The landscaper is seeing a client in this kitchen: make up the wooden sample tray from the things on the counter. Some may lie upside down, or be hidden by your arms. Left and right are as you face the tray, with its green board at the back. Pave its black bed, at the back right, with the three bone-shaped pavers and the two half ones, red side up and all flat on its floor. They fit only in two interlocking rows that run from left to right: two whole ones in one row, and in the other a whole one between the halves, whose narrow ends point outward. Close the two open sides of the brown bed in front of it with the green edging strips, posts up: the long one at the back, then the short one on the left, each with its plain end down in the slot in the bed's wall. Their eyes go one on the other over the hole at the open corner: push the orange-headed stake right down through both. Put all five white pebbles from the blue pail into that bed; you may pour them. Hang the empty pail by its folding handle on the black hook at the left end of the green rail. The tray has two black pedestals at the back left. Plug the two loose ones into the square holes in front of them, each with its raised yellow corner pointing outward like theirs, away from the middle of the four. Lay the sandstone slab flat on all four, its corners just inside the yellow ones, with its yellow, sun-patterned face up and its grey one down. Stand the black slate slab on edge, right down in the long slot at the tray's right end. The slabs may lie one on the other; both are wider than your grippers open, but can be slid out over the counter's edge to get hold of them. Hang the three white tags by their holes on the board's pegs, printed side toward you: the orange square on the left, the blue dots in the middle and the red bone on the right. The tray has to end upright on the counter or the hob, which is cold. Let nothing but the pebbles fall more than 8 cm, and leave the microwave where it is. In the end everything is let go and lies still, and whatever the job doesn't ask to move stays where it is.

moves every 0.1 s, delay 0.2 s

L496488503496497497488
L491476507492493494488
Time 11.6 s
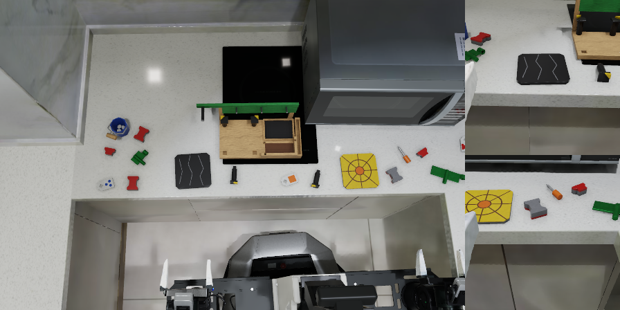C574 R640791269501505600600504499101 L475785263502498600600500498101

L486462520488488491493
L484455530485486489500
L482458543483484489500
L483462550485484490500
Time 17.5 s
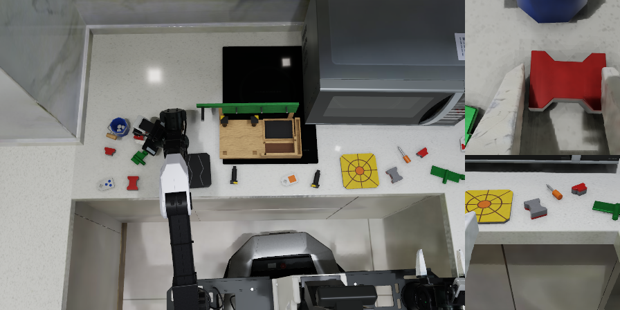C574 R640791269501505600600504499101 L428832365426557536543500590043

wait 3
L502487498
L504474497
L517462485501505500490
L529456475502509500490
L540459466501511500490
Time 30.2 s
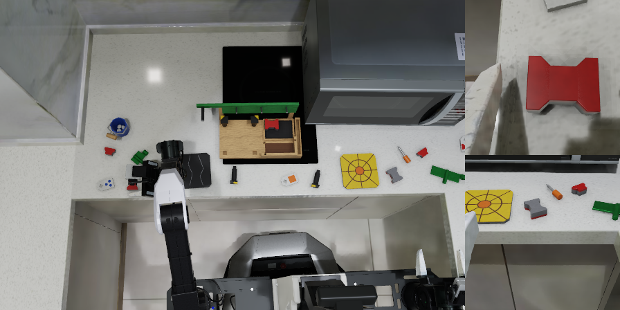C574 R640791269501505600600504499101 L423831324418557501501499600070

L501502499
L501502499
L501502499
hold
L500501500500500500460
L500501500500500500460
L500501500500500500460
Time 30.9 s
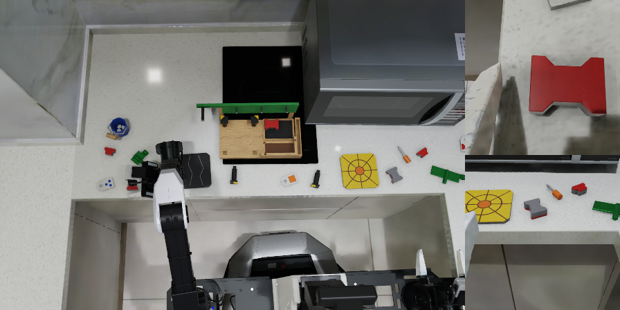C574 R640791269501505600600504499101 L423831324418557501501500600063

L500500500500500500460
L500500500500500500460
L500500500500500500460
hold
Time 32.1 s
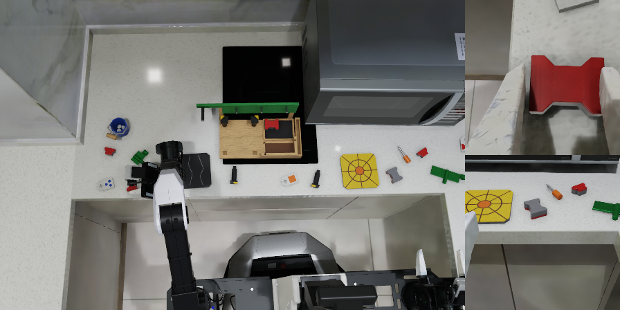C574 R640791269501505600600504499101 L425827323419558502503501600043

L561481513500521498490
L561483513501521498490
L561482513501521498490
L561483515501521498490
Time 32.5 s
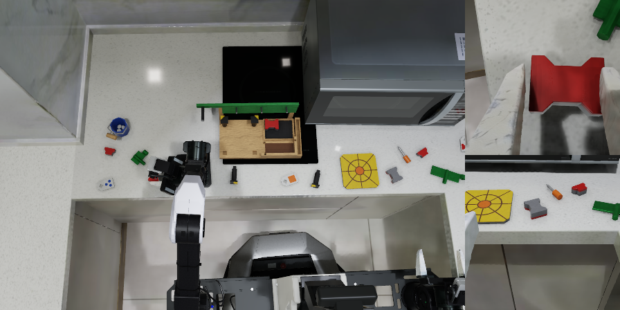C574 R640791269501505600600504499101 L448820329424560524530501595043

L561484517501521498490
L561487519501521498490
L562487521501521498490
L562489522501521498490
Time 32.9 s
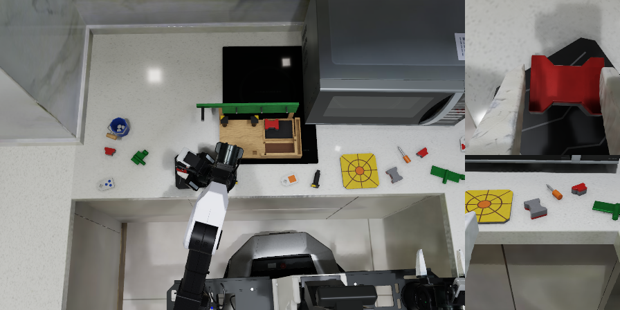C574 R640791269501505600600504499101 L471816336435563543557501582043

L562491523501521498490
L562494524502520499490
L561497524502520499490
L561500525502520499490
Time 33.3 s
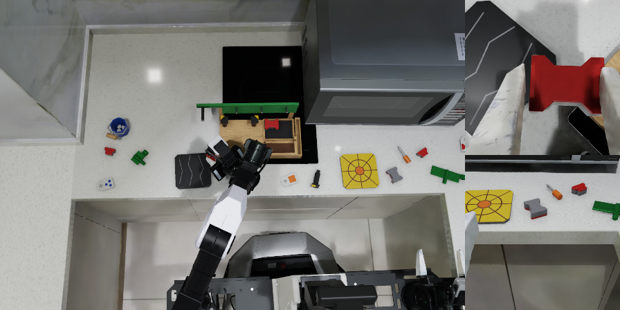C574 R640791269501505600600504499101 L495812345452564560578500563043

L559500526502520499490
L559501528503520500490
L558502529504520500490
L558502530505520500490
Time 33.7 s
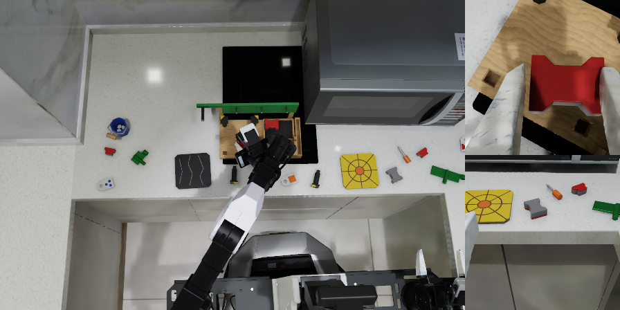C574 R640791269501505600600504499101 L517813356471563572593500538043

L558502529505520501490
L553503527506518501490
L548504525506516500490
L527508516504510500490
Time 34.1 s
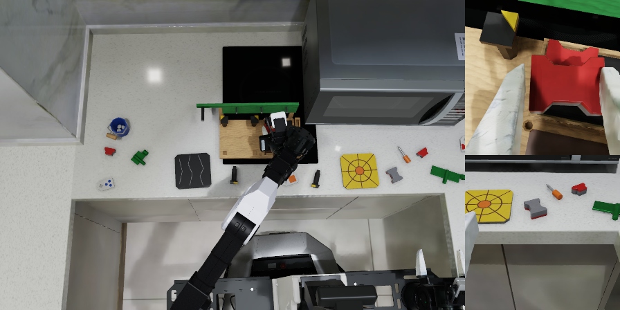C574 R640791269501505600600504499101 L539815368491558581599501510043

L509511509502504499490
L500511504
L498510502
L498506501
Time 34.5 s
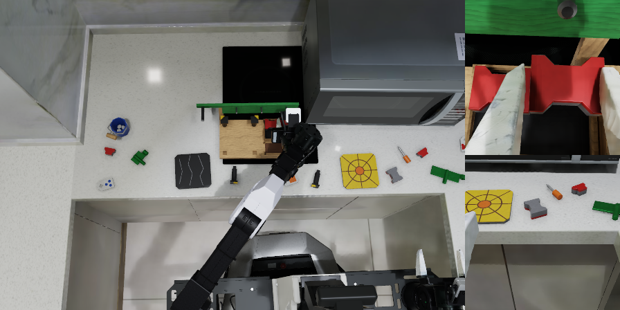C574 R640791269501505600600504499101 L546820372500556583600500500043

L498502501
L499498501
L499496501
L499496501
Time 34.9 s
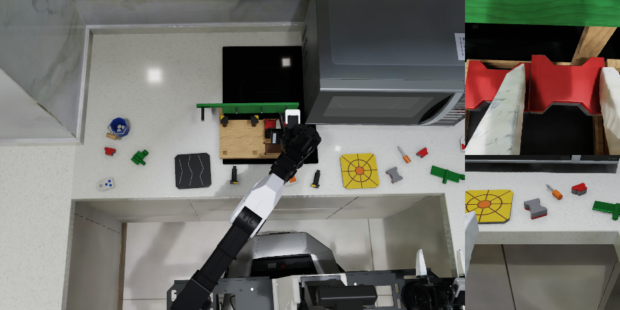C574 R640791269501505600600504499101 L546822372500556583600500500043

L499497501
L499498501
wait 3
L502500500
L504501499499499501490
L504504499
L503506500
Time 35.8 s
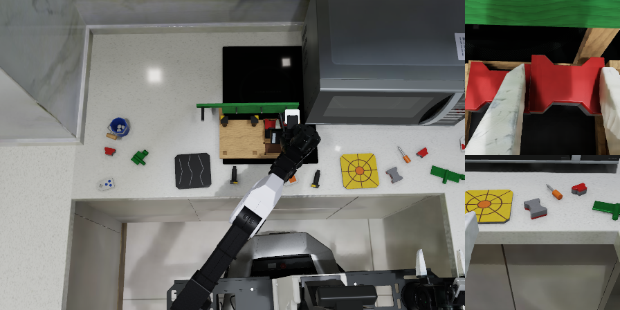C574 R640791269501505600600504499101 L546822372499556583600501500043

L501508499
L501507499
L501503499
L499502499
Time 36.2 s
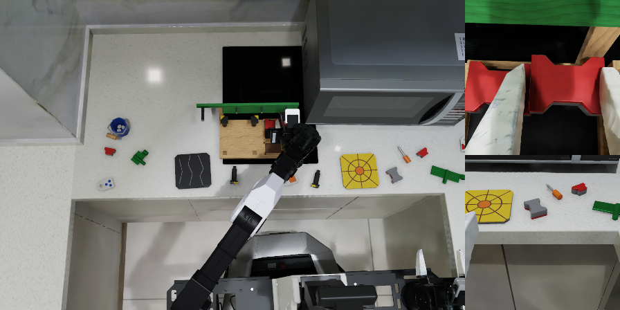C574 R640791269501505600600504499101 L546823373499557582600501501043

L497502500
L496501500
L498502499
L499504499
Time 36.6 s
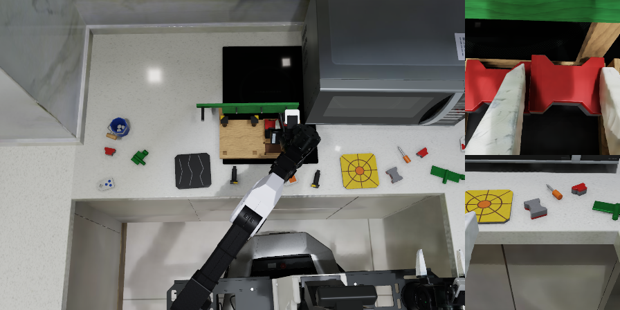C574 R640791269501505600600504499101 L546824372499556583600501501043

L499504499
L499504499
L499503499
hold
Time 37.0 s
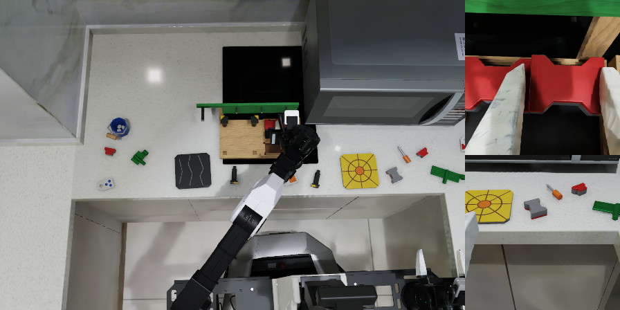C574 R640791269501505600600504499101 L546825372499556583600501500043

hold
hold
L499501500500500500514
L500501500500500500512
L500501500500500500509
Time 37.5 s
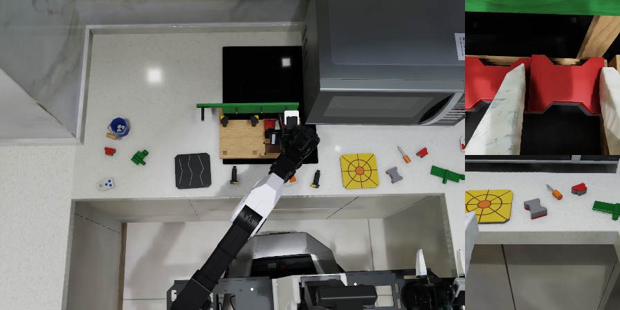C574 R640791269501505600600504499101 L546825372499556583600500500044

hold
hold
hold
hold
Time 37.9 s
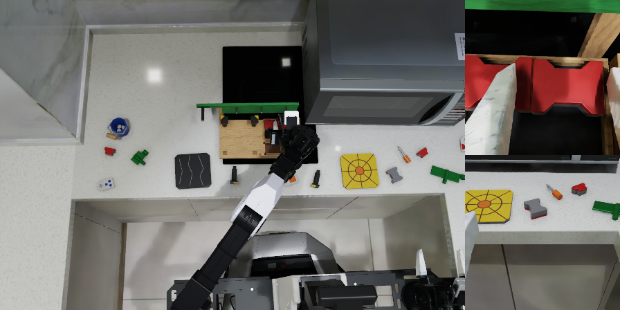C574 R640791269501505600600504499101 L546825372499556583600501500053

hold
L501493497
L501487494
L501480489
L501474486
L502482490
L503493495
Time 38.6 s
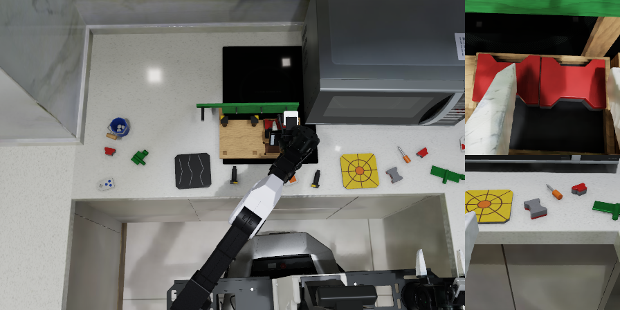C574 R640791269501505600600504499101 L544820370498556583600501501053

L501500498
L500503498
L500503499
L501502499
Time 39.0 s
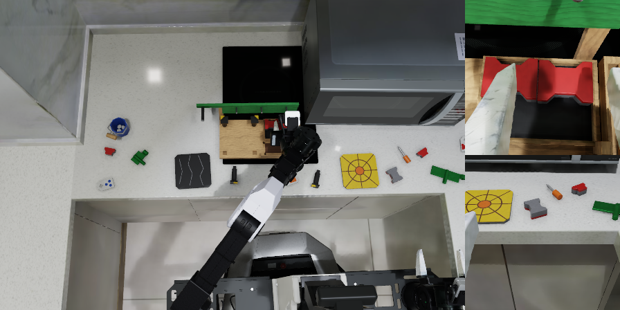C574 R640791269501505600600504499101 L545817369499555583600500501053

hold
hold
hold
hold
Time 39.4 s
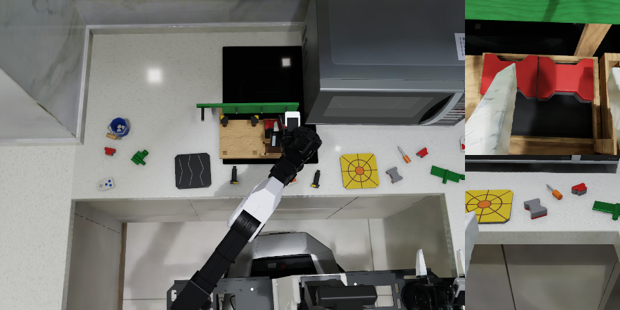C574 R640791269501505600600504499101 L545817368499556583600501501053

hold
R499491503491499498465
R499482506482499495465
R498474521470497492479
R498474535460496491500
R497483553454494491500
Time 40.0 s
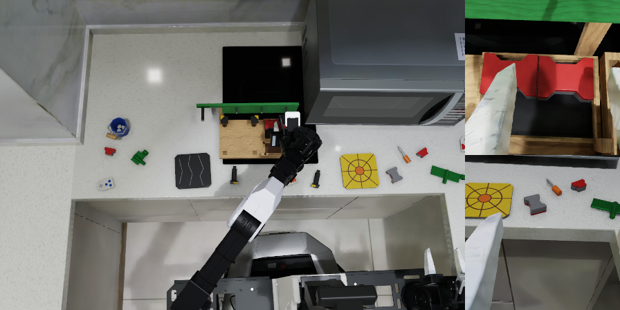C574 R640783271500519598600498501068 L545817368499556583600501501053

R496488568450492490500
R495502581448491490500
R494515591446490490500
R493532597445488491500
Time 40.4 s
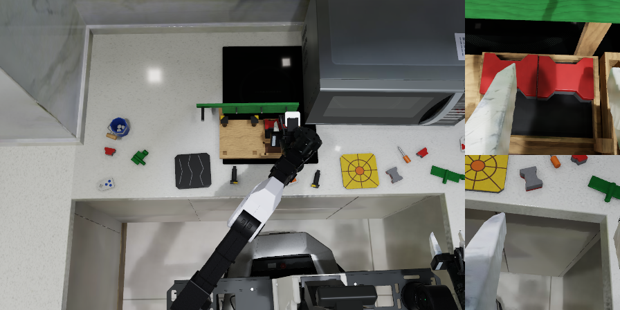C574 R639777281500547588599490506067 L545817368499556583600501501053

R492547601445488492500
R492565600445487493500
R492579597445487493500
R492594590446487494500
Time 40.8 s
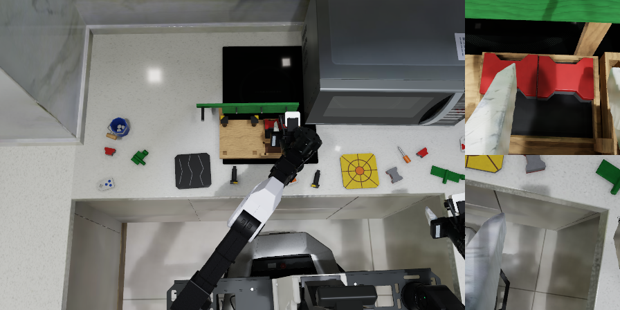C574 R637778301499576565597486518067 L545817368499556583600501501053

R492605583448487495500
R492613570451487496500
R492618559453488497500
R492608542461490498500
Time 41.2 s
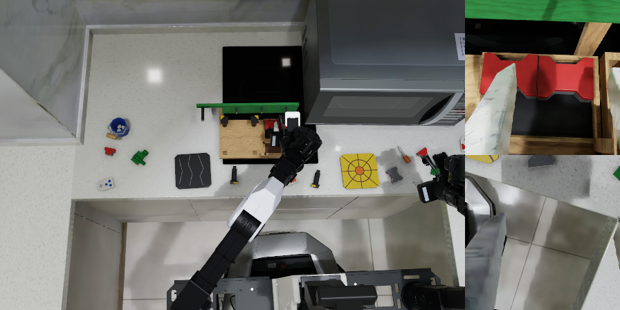C574 R636790318499591540595488529067 L545817368499556583600501501053

R492596528468492499500
R492577514477495500500
R493555502487498500500
R495526497494499500500
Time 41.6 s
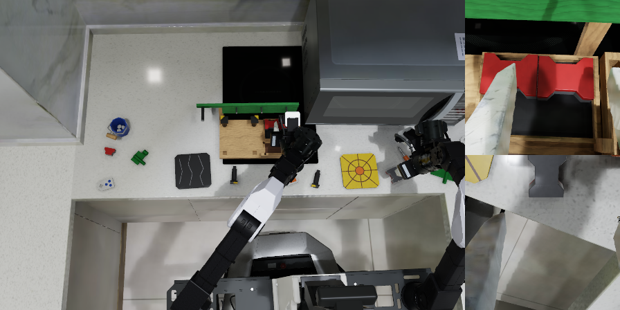C574 R633819331500600506591498541067 L545817368499556583600501501053

R497507501
R498501503
R499500503
R499500502
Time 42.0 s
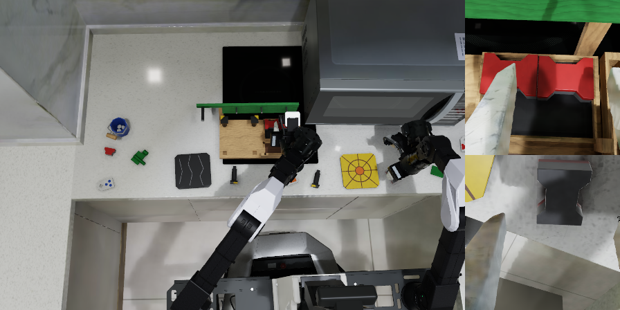C574 R632826330501600500591500542067 L545817368499556583600501501053

R499500502
R499500502
hold
hold
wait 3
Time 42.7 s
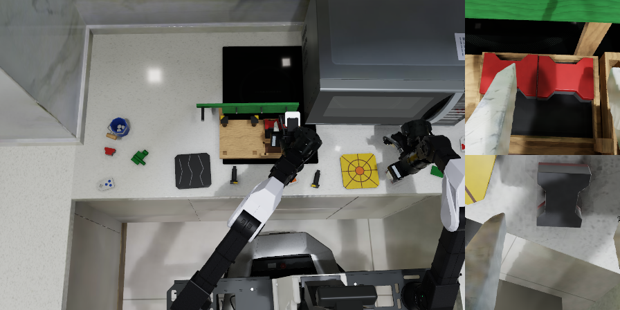C574 R632826330500600500591500542067 L545817368499556583600501501053

R500509498500500500480
R500518496500500500480
R500521493499499500490
R500520494
R500517496
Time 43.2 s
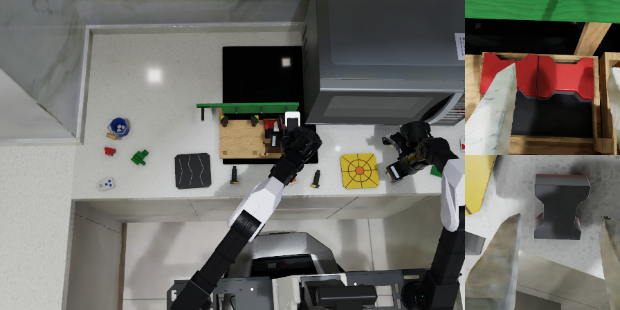C574 R632830331500600502591499542048 L545817368499556583600501501053

R500515496
R500510497
R501505497
R501502498
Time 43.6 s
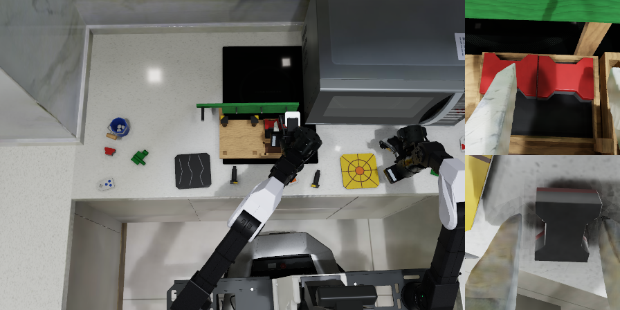C574 R632835330500600502591499542048 L545817368499556583600501501053

R500502498
R500502498
R501502498
R500501498
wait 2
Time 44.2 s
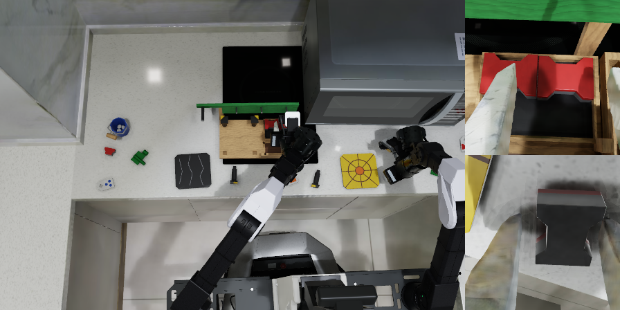C574 R632835330500600502590499543048 L545817368499556583600501501053

R500500500500500500460
R500500500500500500460
R500500500500500500466
R500500500500500500479
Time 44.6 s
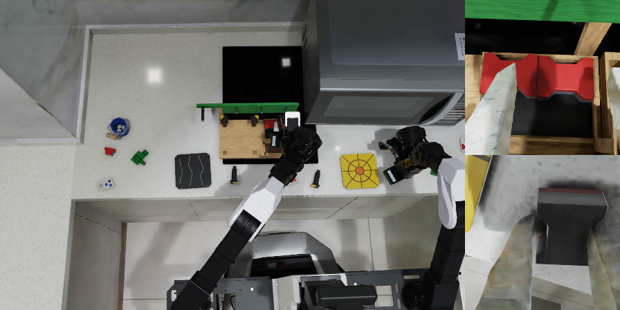C574 R632835330500600501590499543021 L545817368499556583600501501053

R500500500500500500479
R500500500500500500479
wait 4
R497487500500502501490 L502498495497499492535
R494474501501503503490 L504496490493498483535
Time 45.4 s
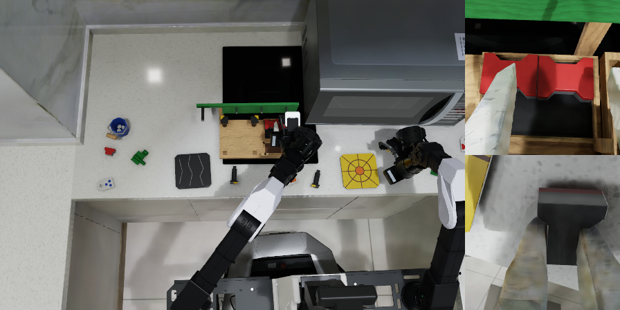C574 R632835330500600501590499543022 L545817368499556583600501501053

R472468501505510516490 L505492483488496473521
R452466503510518528490 L507483480486494466500
R443469503509518534490 L506481479481492464500
R440471503506516537490 L505484477478490464500
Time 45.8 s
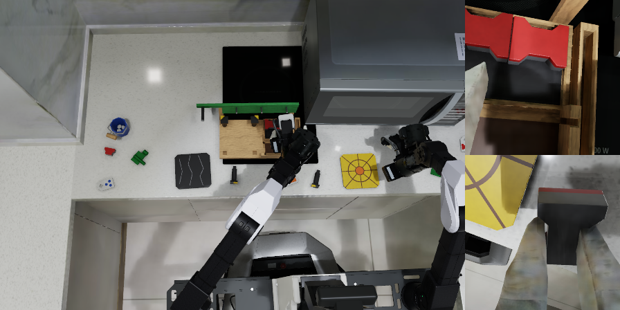C574 R621827330478597507594519529021 L550817361518565574593464509088

R440474503501512538490 L505485477475489466500
R439476502497507538490 L506486476473490467500
R440478502493502537490 L506485477471489469500
R440480501490497535490 L505486477469489471500
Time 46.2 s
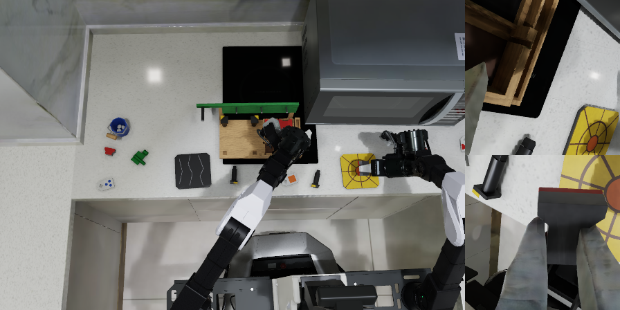C574 R595815331431570516572568511021 L555812351546571553560431541088

R452489500490495526490 L505486477467490473500
R462495500491494519490 L505486478466490475500
R480500500495496510490 L505486478464490477500
R493504500499498502490 L506486477462491479500
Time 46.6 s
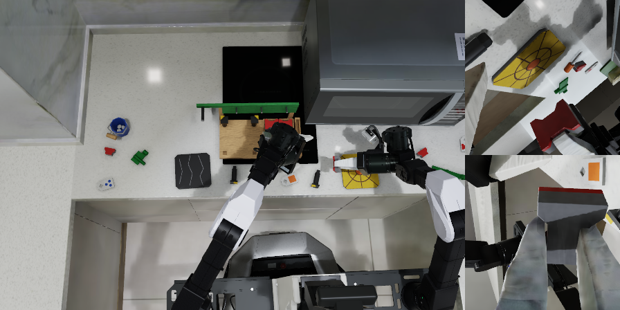C574 R575807331407538504538593501021 L559808341570566527522444580088

R499502500 L505487479465493483500
L505489482468495486500
L507496489479497491500
L509501494489499495500
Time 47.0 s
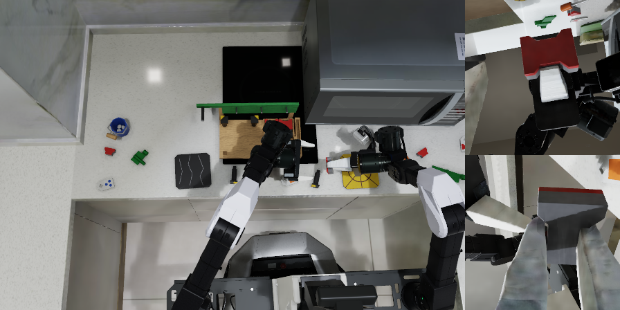C574 R573809331407536502536593500021 L562802331585553503502490599088

L506503497495500498500
L502502499
hold
hold
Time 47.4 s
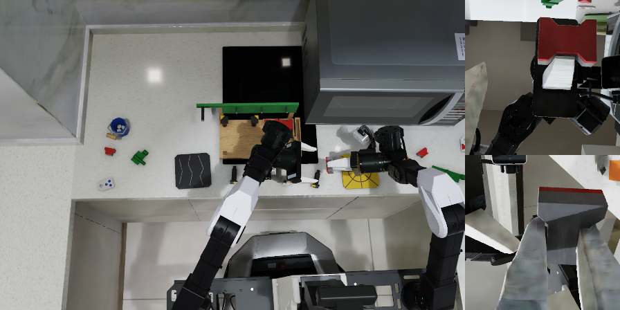C574 R573808331407536502536593500021 L564803330587549500500500600088

hold
L509504501500500499473
L518510502500500499473
L520514500500500500486
L519513500
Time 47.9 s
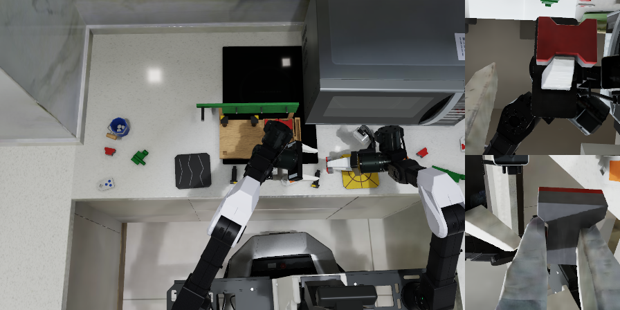C574 R573808331407536502536593500021 L567804331588548500500500600063

L515508501
L513506501
L508504501
L503501501
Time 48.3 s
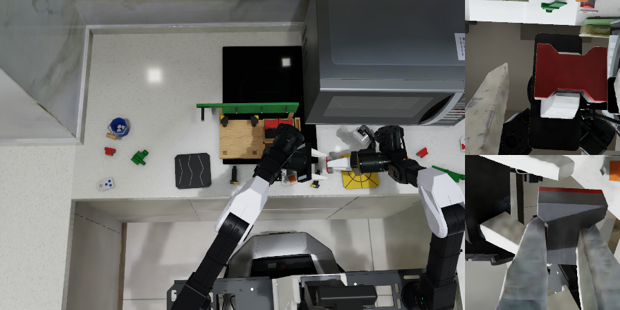C574 R573808331407536502536593500021 L573808331587549499500501600062

hold
L500499502
L500499502
L500499502
hold
L500500501501499499460
L500500501501499499460
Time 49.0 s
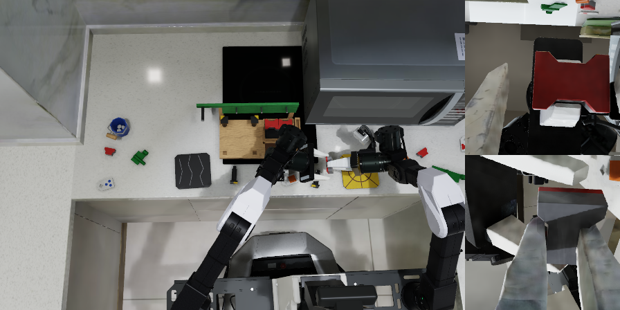C574 R573808331407536502536593500021 L574809331587549499500500600062

L499501499500500500460
L499501499500500501460
L499501500500500500460
L499501500500500500460
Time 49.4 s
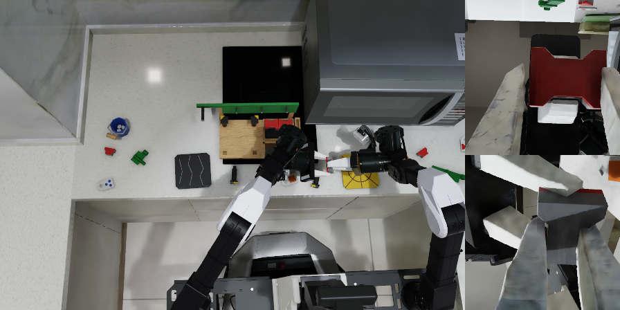C574 R573808331407536502536593500021 L574808331588548501500499600043

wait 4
R500500500500500500515
R500500500500500500515
R500500500500500500512
hold
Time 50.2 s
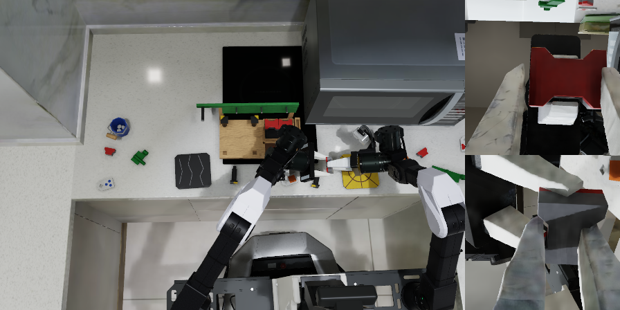C574 R573808331407536502536593501033 L574808331588548501500499600043

hold
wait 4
R511496500
R521492499
R528489500
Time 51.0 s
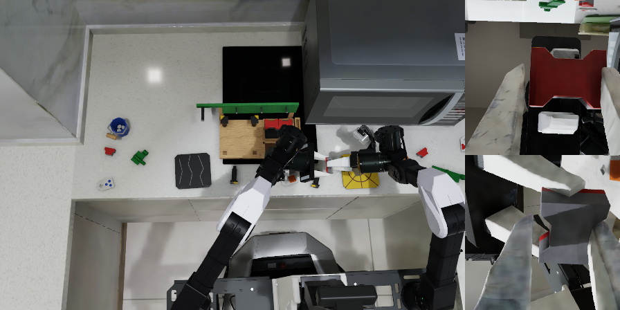C574 R573808330407536501536593501035 L574808331588548501500499600043

R530488502
R518492502
R507496502
R502499500
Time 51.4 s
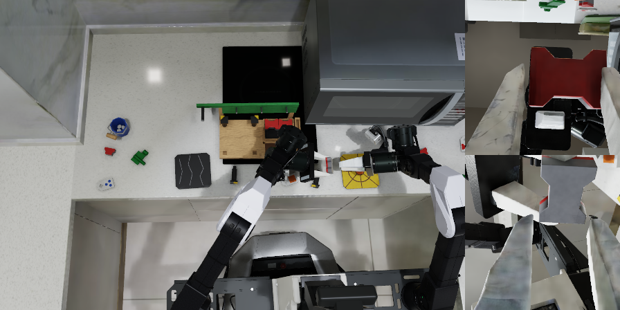C574 R583805330407536502536593500035 L574808331588548501500499600043

hold
hold
hold
L496499505508500503490
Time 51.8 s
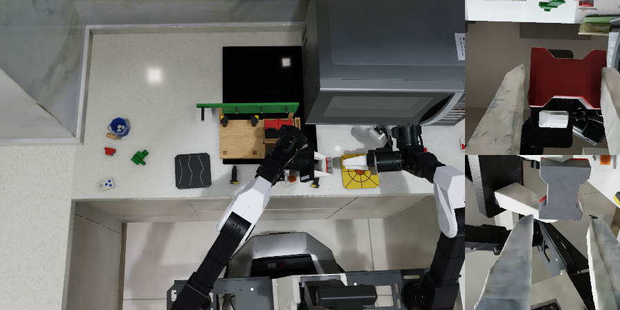C574 R584805331407536502536593500035 L574808331588548501500499600043

L491499509517501506490
L486497515528503511490
L482493520536504514490
L479492524538505518490
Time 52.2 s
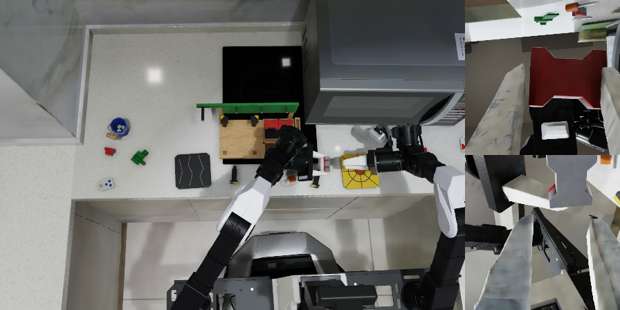C574 R584805331407536502536593500035 L571811334582556510505475597043

L477495525538507522490
L477497524535508525490
L477496524534509527490
L477496524532511530490
